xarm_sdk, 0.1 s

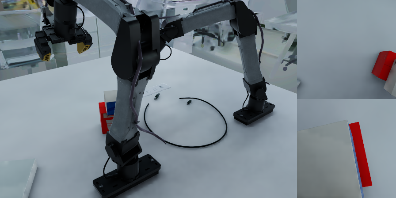R 260 143 185, 24 61 -75, 85 -51 -14, 94. L 273 354 326, 48 -1 -87, 2 -100 2, 94. Camera -492 598 589, 71 -52 -48, -59 -81 0
right.set_servo_cartesian([260.5, 143.3, 184.6, -169.6, -40.0, 52.3])
right.set_gripper_position(850)
left.set_servo_cartesian([272.9, 354.4, 325.8, 178.4, -29.0, 2.0])
left.set_gripper_position(850)

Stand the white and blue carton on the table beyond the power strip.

right.set_servo_cartesian([258.1, 166.3, 194.3, -169.0, -42.8, 55.3])
